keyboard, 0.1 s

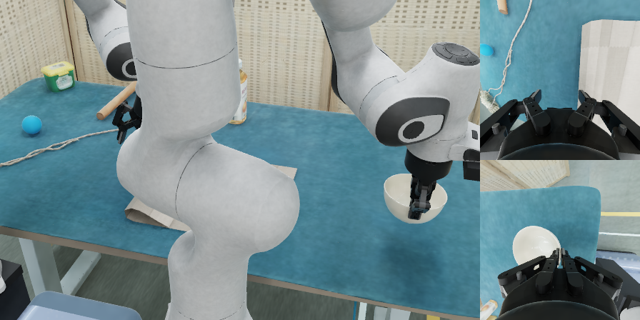R 323 606 774, 5 98 17, -25 17 -95, 5. L -234 650 1056, -34 93 10, 89 36 -27, 80. Camera 739, 0 54 84, 100 0 0

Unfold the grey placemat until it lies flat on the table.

R> x5 L> d11 f3 s4
